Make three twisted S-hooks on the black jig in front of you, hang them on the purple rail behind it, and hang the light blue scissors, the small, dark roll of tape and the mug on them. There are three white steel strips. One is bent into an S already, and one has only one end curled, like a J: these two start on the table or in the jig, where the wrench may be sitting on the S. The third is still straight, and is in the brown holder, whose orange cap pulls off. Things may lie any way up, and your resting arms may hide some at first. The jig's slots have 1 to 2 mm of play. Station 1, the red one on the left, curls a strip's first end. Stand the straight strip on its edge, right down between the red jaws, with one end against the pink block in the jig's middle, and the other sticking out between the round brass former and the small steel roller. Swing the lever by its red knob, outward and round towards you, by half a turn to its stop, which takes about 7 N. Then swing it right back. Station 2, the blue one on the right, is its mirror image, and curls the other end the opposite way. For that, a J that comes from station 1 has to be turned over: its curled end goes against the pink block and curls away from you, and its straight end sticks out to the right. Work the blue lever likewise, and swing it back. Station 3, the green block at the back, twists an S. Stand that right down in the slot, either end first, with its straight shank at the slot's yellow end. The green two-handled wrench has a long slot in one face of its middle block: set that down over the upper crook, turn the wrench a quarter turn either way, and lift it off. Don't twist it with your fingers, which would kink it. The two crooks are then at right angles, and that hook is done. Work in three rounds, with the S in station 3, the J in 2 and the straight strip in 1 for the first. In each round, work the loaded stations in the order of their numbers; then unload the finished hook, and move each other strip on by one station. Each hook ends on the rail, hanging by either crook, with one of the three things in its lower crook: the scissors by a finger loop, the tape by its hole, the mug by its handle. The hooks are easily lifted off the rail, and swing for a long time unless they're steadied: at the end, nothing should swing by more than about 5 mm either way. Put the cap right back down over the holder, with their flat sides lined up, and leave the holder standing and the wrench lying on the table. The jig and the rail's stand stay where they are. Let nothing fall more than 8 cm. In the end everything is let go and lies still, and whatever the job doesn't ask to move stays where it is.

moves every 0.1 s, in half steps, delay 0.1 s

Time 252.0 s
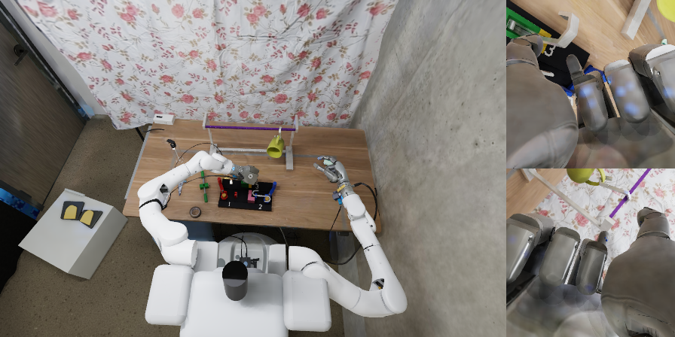C558 R577765421416528546446469421042e612747274 L496821432502580560600502494031e398748369

L501512506
L501514508
L501514508498502499500
L501512506
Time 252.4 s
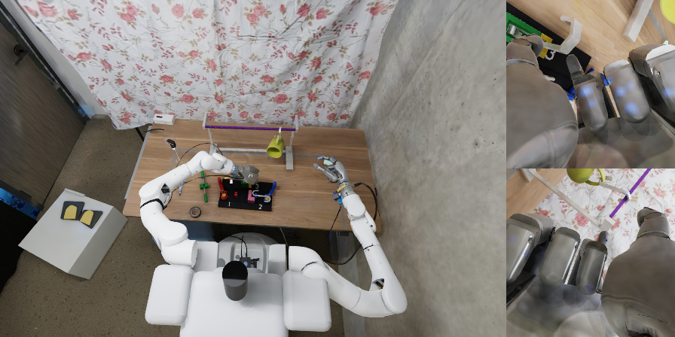C558 R577765421416528546446469421042e612747274 L496824433503580560600502493031e400749370

L499506504500500500470
L500500503500500500470
hold
hold
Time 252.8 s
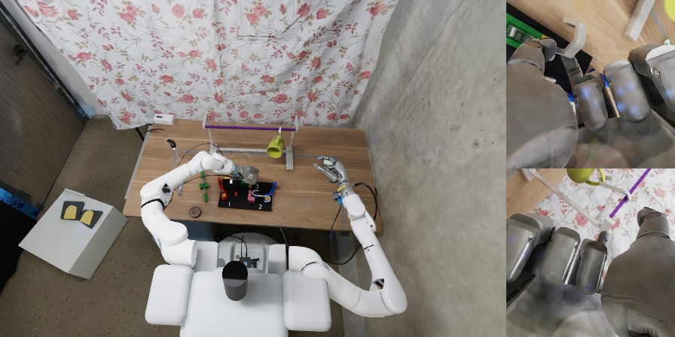C558 R577765421416528546446469421043e612747274 L496825434503581559600501493007e400749370

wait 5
L499484502
L499470502
L500440503
L502418507
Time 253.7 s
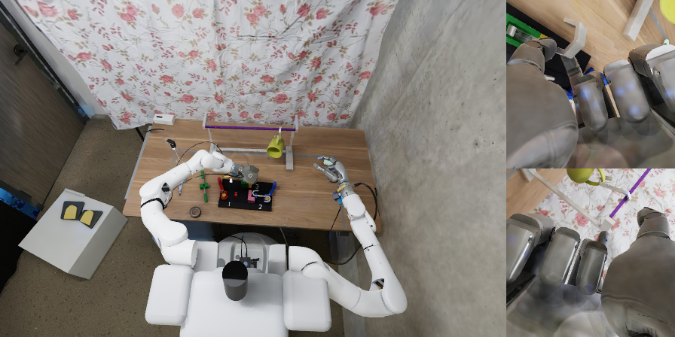C558 R577765421416528546446469421043e612747274 L495822434503581558600502493007e400747371

L511404537513500497496
L516402567522498495496
L518400573525498494496
L519398572523500493496
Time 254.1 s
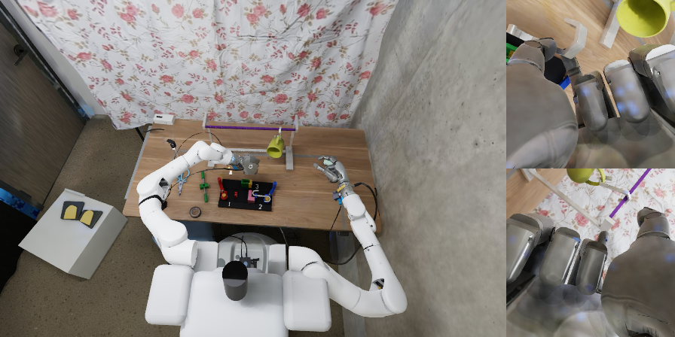C558 R577765421416528546446469421043e612747274 L497805441503576565600501494007e400741373

L519396569523500493496
L518392566523500493496
L518390561523500493496
L516388559525500494496
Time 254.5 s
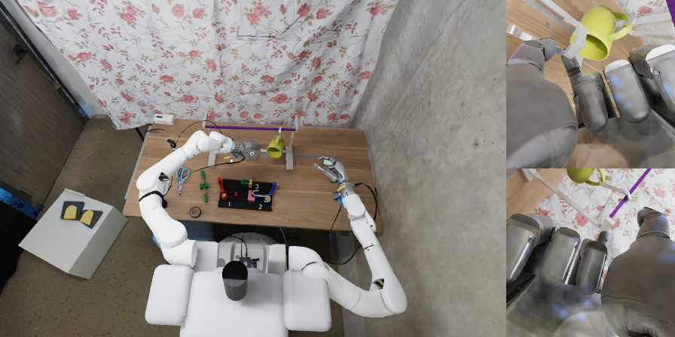C558 R577765421416528546446469421043e612747274 L499786455505565576600499494007e401735376

L514400555519500495496
L514414550517500495496
L510448539510500498496
L507476526
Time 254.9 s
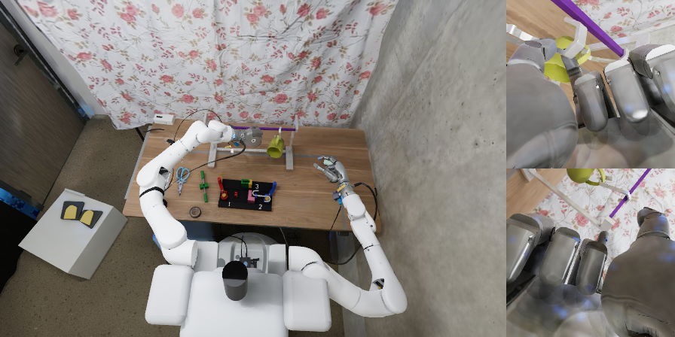C558 R577765421416528546446469421043e612747274 L501769465506554584600497494007e404729378

L506492518
L504496514
L506494512
L504494514
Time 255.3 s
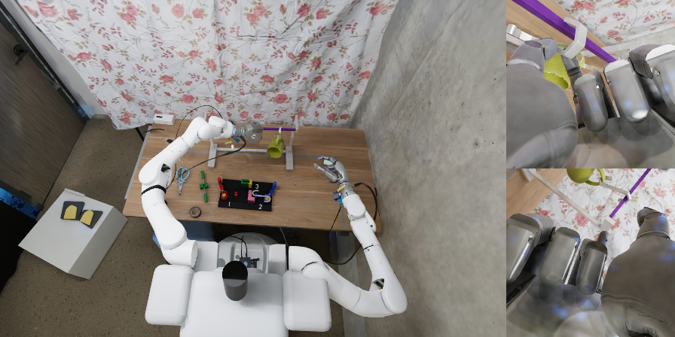C558 R577765421416528546446469421043e612747274 L501767469506554584600497494007e406727380

L506494515
L505496509
L506496502
L504496498
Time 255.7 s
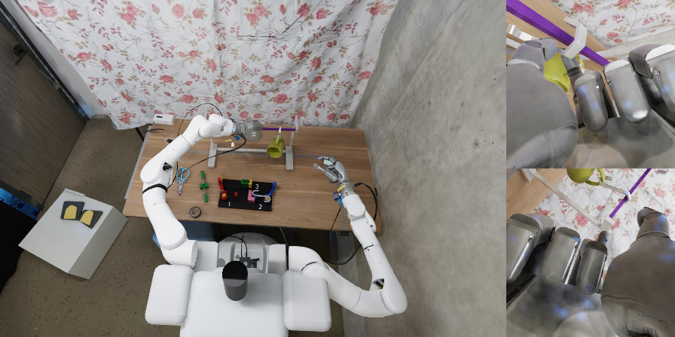C558 R577765421416528546446469421043e612747274 L501767471506554584600497494007e408726381

L504496498
L504498498
L504498498
L504498498
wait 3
L502510504495502496496
L501520508491502495496
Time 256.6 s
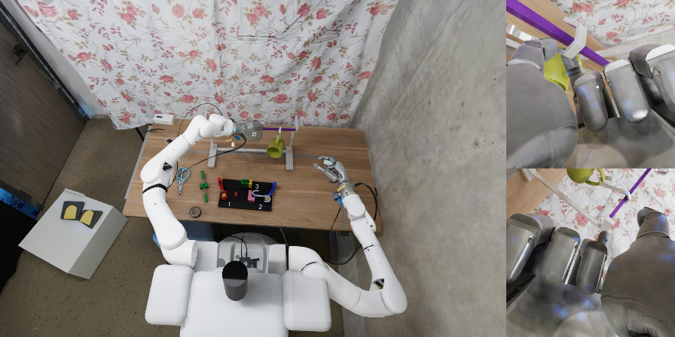C558 R577765421416528546446469421043e612747274 L502767471508554584600496493007e408726381

L496528512493500499496
L497526510
L501520508
L499518507
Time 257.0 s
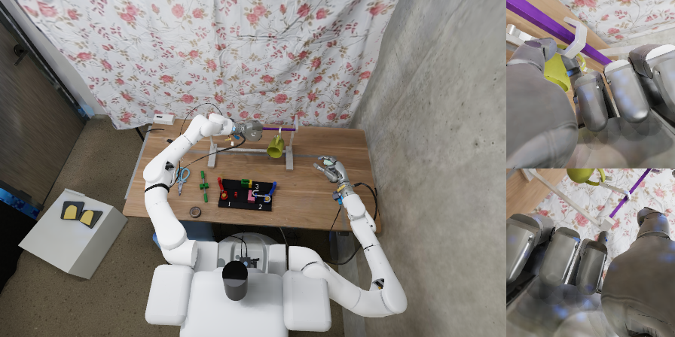C558 R577765421416528546446469421043e612747274 L502771473509557582600495493007e410727381

L499520504
L498518506
L499518504
L501518506
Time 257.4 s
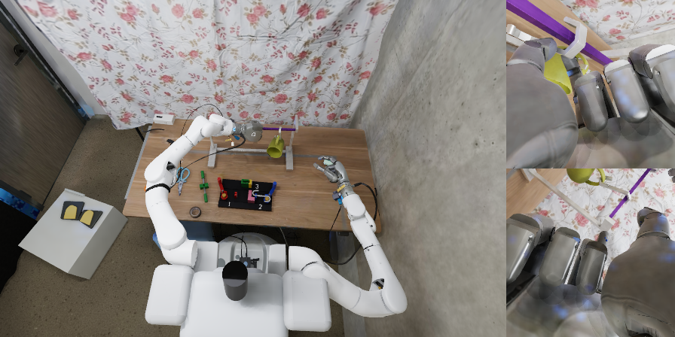C558 R577765421416528546446469421043e612747274 L502773474509557582600495493007e411728382

L501518506
L499518504
L497514503
L499508502
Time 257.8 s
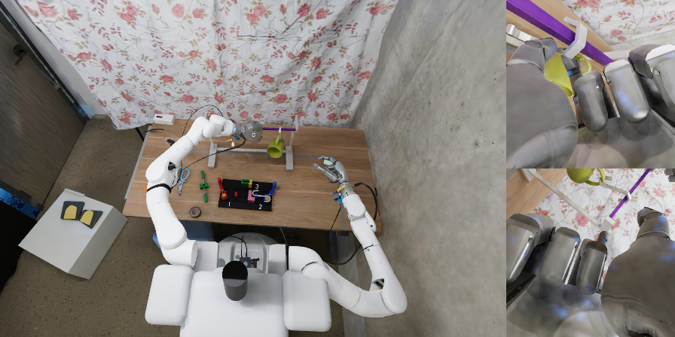C558 R577765421416528546446469421043e612747274 L502775475509557582600495493007e411728382

L500506500
L498504499
L498504499
L498504499
L497504500
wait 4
L500500500500500500514
hold
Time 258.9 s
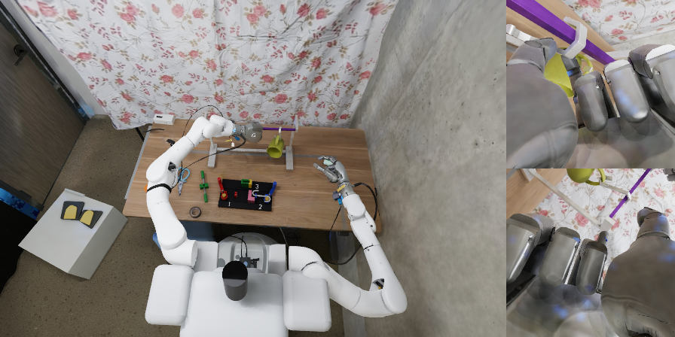C558 R577765421416528546446469421043e612747274 L502776475509557582600495493007e412729382

L500500500500500500496
L500500500500500500491
hold
hold
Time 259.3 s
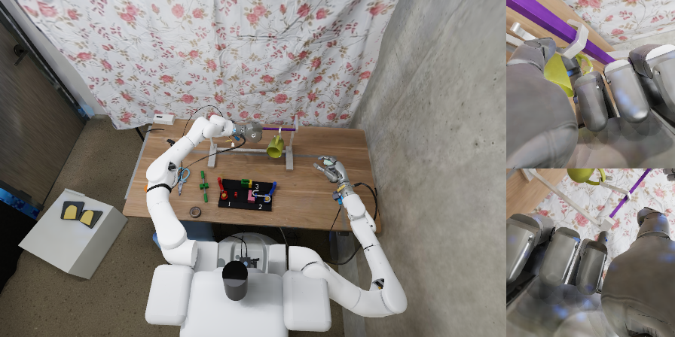C558 R577765421416528546446469421043e612747274 L502776475509557582600495493008e412729382

hold
hold
L500500500500500500509
L500500500500500500509
hold
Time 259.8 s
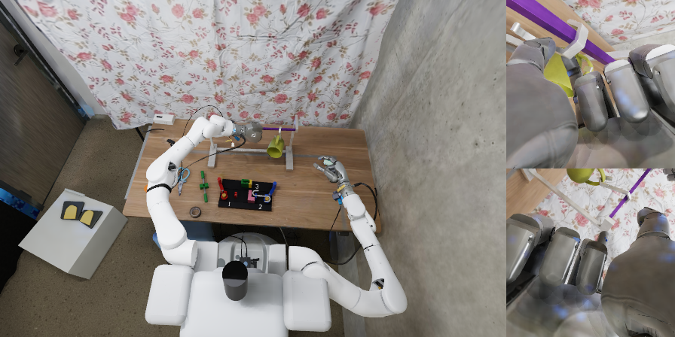C558 R577765421416528546446469421043e612747274 L502776475509557582600495493010e412729382

hold
hold
hold
L500500500500500500517
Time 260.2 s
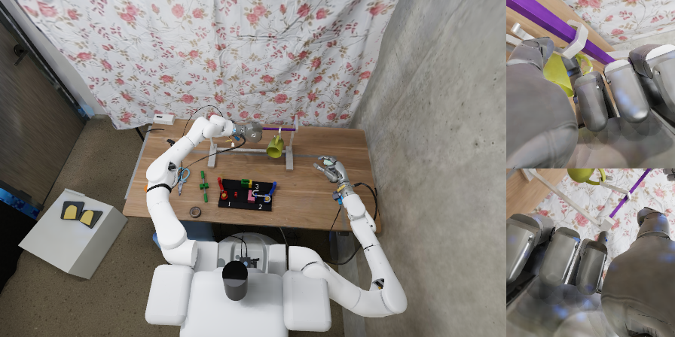C558 R577765421416528546446469421043e612747274 L502776475509557582600495493011e412729382

L500500500500500500517
L500500500500500500508
hold
hold
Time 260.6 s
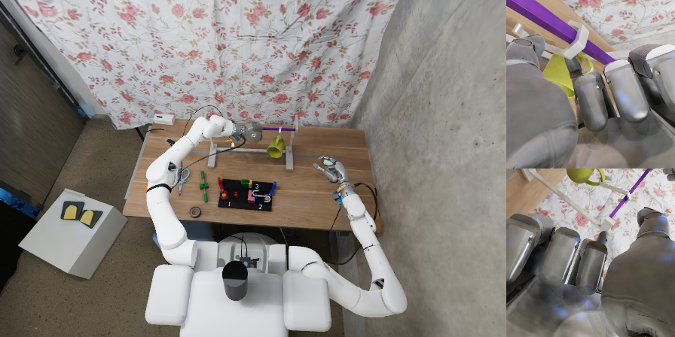C558 R577765421416528546446469421043e612747274 L502776475509557582600495493027e411729382

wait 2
L498488483
L496476466
L497470459
L496470461
L493484474499492494500
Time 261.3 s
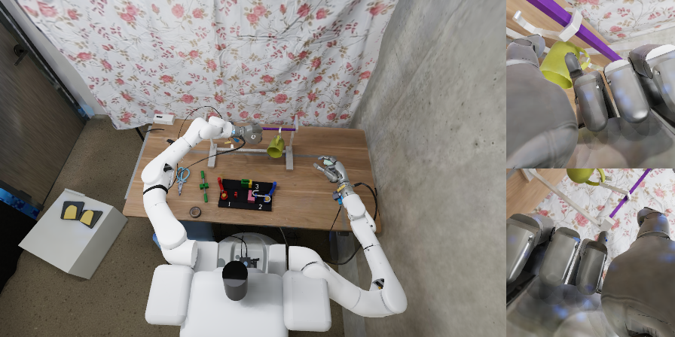C558 R577765421416528546446469421043e612747274 L502772469509557582600495493027e407729380

L490494487496484489500
L483510489493476484500
L477512487492470481500
L470520483491468480500
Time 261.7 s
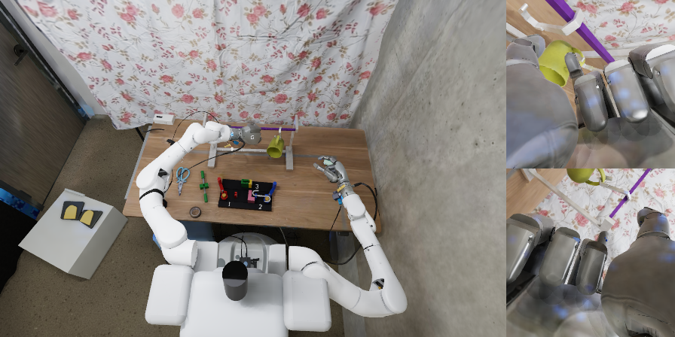C558 R577765421416528546446469421043e612747274 L499770466503559581599486507027e401734376

L464526481491468480500
L455532482491468480500
L451536481489468481500
L447542480489466481500
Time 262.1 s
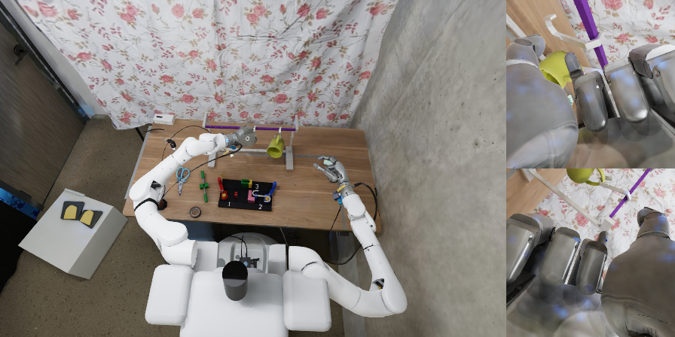C558 R577765421416528546446469421043e612747274 L492773464494564577591473530027e393743367

L445544479489466478500
L439548477489468478500
L435550478489470481500
L457538483493480489500
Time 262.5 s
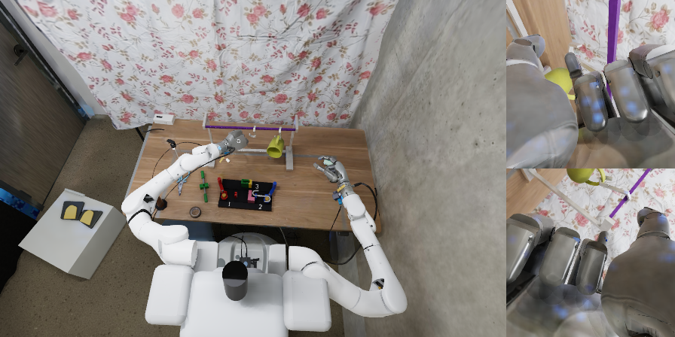C558 R577765421416528546446469421043e612747274 L480780461487570570576462553027e385749356

L459538485493480489500
L451538484491476485500
L454536486492480488500
L454538484493480489496
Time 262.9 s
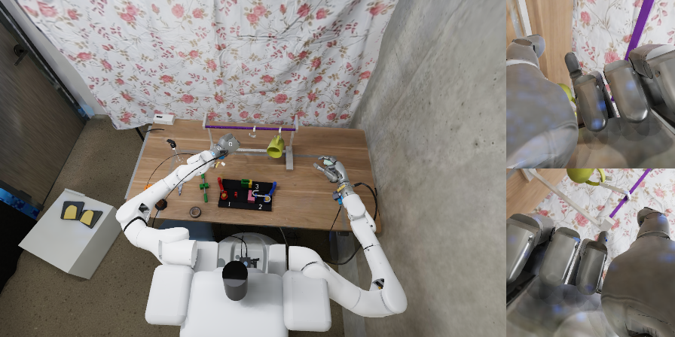C558 R577765421416528546446469421043e612747274 L471786459483575564563459565027e381752348

L446538484494476485500
L451540484492480488500
L451544484492480488500
L446540487493476484500
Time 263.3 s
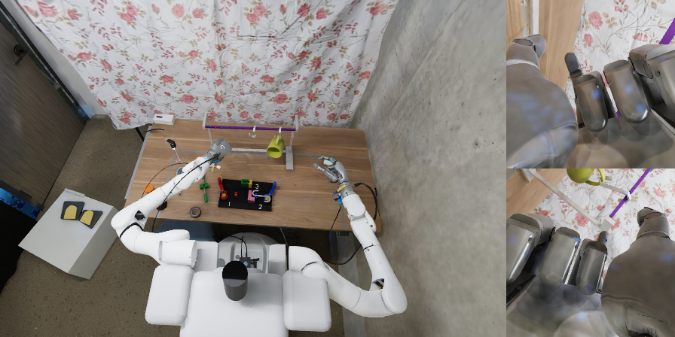C558 R577765421416528546446469421043e612747274 L461792457481579558549456576026e377753341

L450540485493478487500
L451542484493480489500
L446542484493478487500
L449540487493478487500e498516468
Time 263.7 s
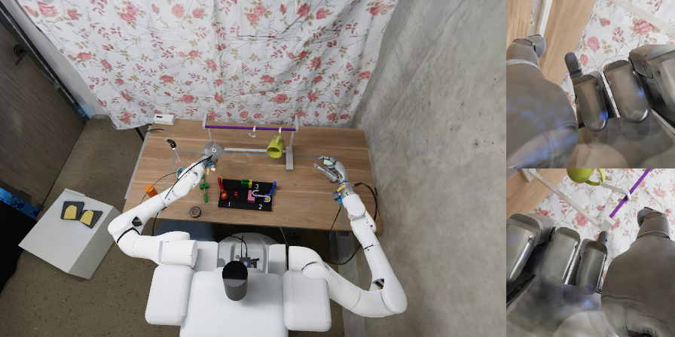C558 R577765421416528546446469421043e612747274 L451799455480583552531455584026e375754335

L450542485493478487500e500520469
L444546486493476484500
L449542487493478487500
L449542487492478488500
